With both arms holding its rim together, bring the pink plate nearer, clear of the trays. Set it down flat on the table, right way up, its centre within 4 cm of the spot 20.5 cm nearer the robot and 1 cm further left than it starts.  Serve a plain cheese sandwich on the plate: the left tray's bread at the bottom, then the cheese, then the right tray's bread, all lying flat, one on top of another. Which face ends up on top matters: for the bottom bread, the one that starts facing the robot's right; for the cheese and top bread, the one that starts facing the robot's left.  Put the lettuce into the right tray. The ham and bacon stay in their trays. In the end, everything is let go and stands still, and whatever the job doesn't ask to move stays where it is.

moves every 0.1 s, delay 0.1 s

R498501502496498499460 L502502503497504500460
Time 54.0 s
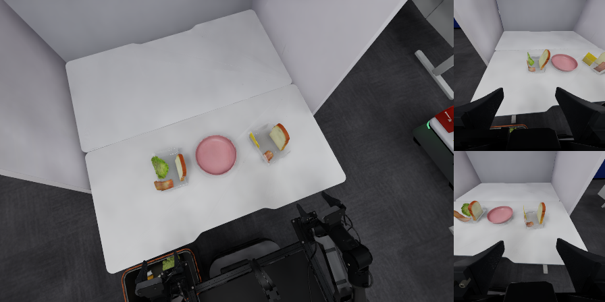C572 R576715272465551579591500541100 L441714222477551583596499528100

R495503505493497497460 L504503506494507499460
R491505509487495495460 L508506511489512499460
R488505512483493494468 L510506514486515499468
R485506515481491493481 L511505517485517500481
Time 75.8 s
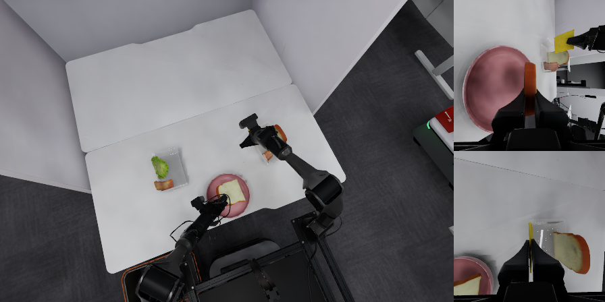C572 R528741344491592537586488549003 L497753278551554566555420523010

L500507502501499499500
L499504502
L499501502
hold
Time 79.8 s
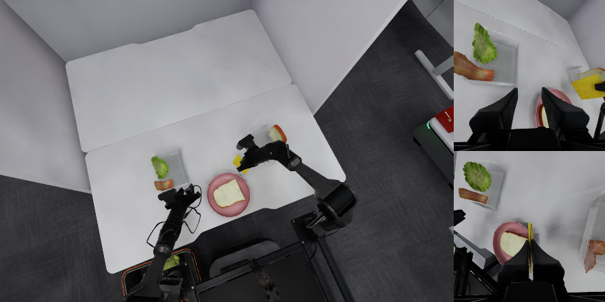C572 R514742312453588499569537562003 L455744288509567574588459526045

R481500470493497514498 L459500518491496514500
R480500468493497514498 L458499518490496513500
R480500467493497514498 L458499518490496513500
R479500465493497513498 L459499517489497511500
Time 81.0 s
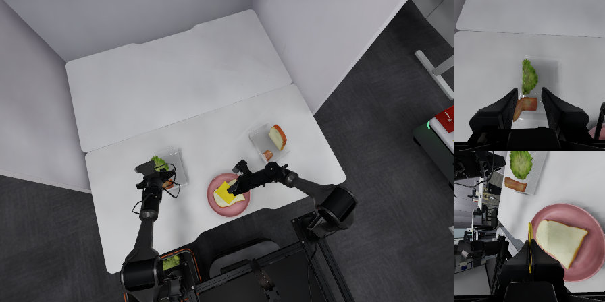C572 R500746282426563477546573551003 L422746305479583551592500539045

R497514498498502501498 L489503503495500504500
R499514500 L491503503495500503500
R499516500 L492503503495500503500
R500515500499501499498 L493503502496501503500
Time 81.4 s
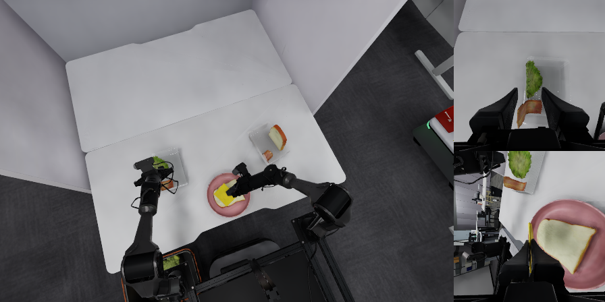C572 R499750281424561477546575548003 L419748306476585546592505538045

R500514501 L493503502496500503500
R500514500 L493502502496500503500
R500514500499501499498 L493502502496500503500
R500511500 L495501501497500502500
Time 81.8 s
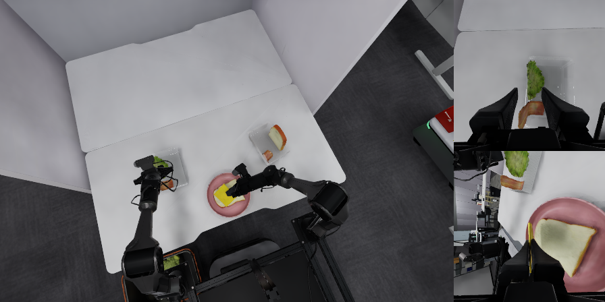C572 R499753281424561477546575547003 L418749307475586544592507538045

R500508501 L495499500
R500506500 L496498499
R500506500 L496498499
R500505500 L497498499
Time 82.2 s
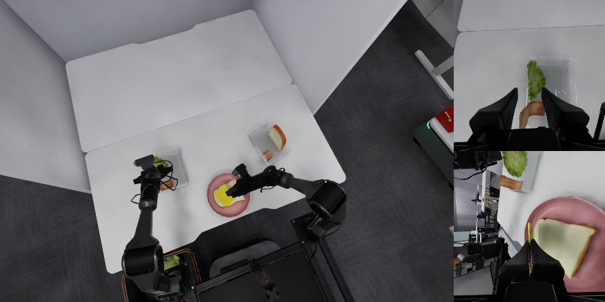C572 R499754281424561477546575547003 L417750307475587543592508537045

R500505500 L497498499
R500505500 L497498499
R500505500 L497498499
R500505500 L497498499
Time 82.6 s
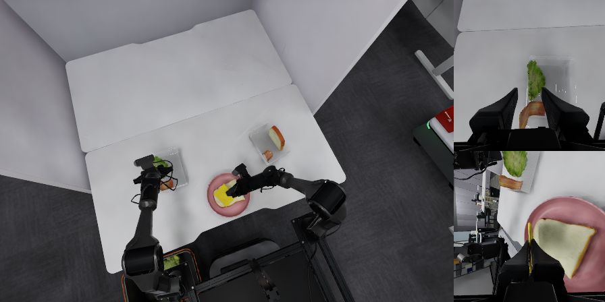C572 R499754281424561477546575547003 L417750307475587543592508537045

R500504500 L497498500
R500502500 L497498500
L498499500
hold
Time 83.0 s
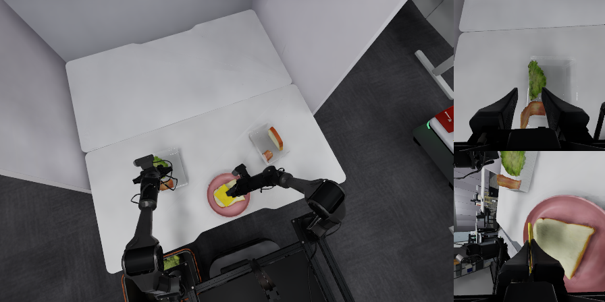C572 R499755281424561477547575546003 L417749307474587542592509537045

hold
hold
hold
hold
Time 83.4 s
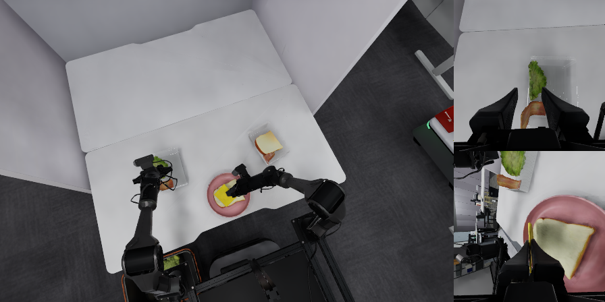C572 R499755281424561477547575546003 L417749307474587542592509537045

hold
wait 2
R503506501499500499498
R505511502
R505513502
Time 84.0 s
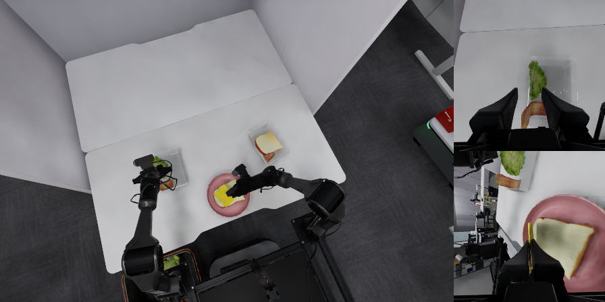C572 R499756281425562477547575546003 L416749307474587542592510537045

R504511502
R503506501499501500540
R502503501499501500540
R502501501499501500540
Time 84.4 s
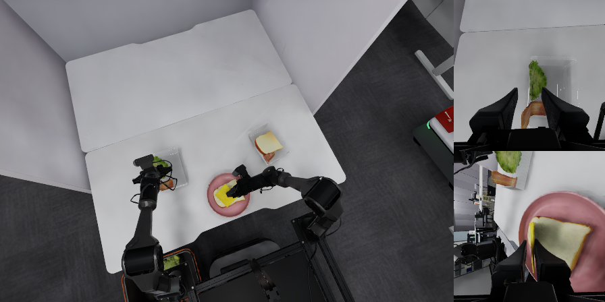C572 R500759281425562476548575546033 L416749307474587542592510537045

R502500501499501500540
R502500501499501500529
R502500501499501500513
hold
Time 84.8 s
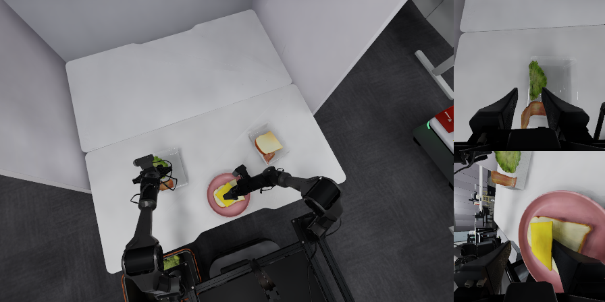C572 R500759281425562476548575546075 L416749307474587542592509537045

hold
hold
hold
R509503502
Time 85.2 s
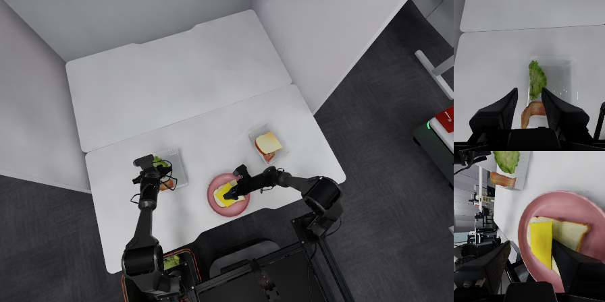C572 R500760282425562477548575545075 L416749307474587542592509537045

R517506505
R523503506500499500500
R525499506501497500500
R519483502504490496500
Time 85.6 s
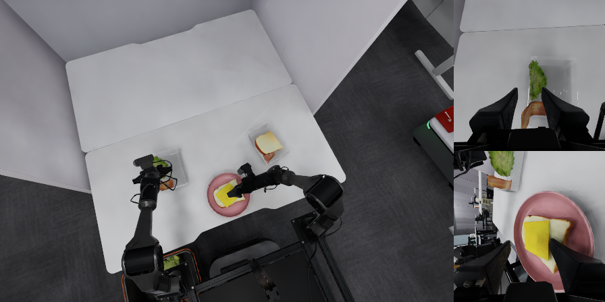C572 R506761284425562478550575543075 L416749307474587542592509537045

R513469500507484493500
R510466507509484488473
R511471514511486484473
R514483522512491481485
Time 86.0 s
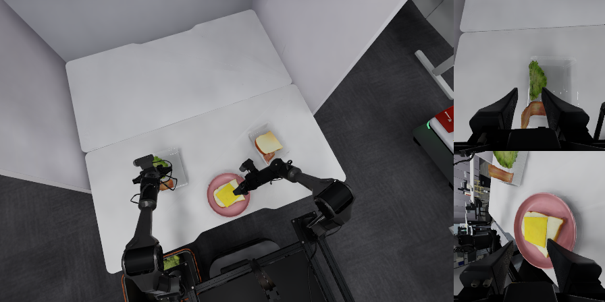C572 R511754286434570473549567555057 L416749307474587542592509537045

R516490527512494479500
R516495529512497478500
R515496530513499478500
R514498530514501478500
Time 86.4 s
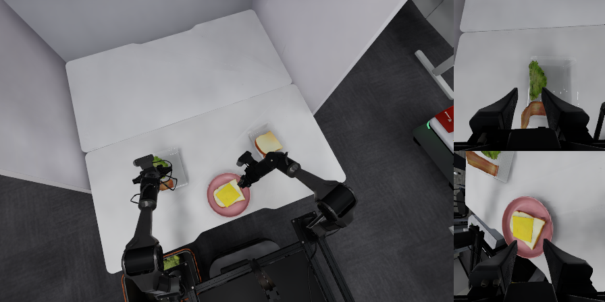C572 R517750296456588480560545566049 L416749307474587542592509537045

R513499530514502479500
R513499530515503479500
R512498530516504480500
R512497530517505481500
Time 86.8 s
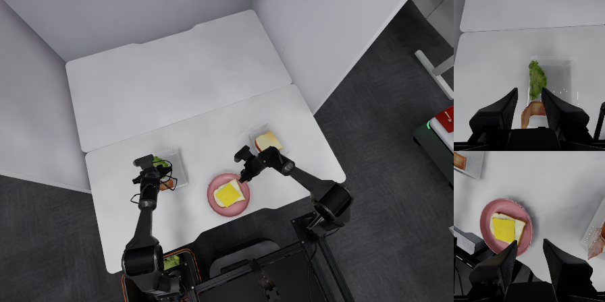C572 R521751304478597494569519570049 L416749307474587542592509537045

R511497531518506482500
R511496531519506483500
R510495531520506484500
R510494531521506485500
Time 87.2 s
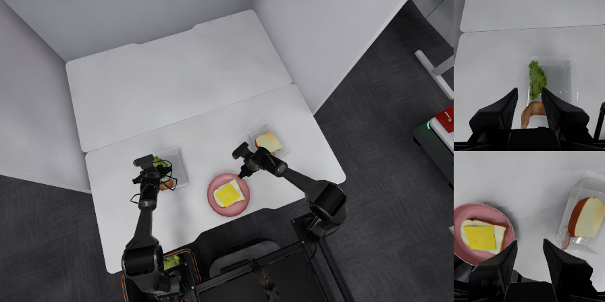C572 R525751312496599511574495568049 L416749307474587542592509537045

R509494531522506486500
R508494531522505486500
R508493531523505487500
R507494531523504488500
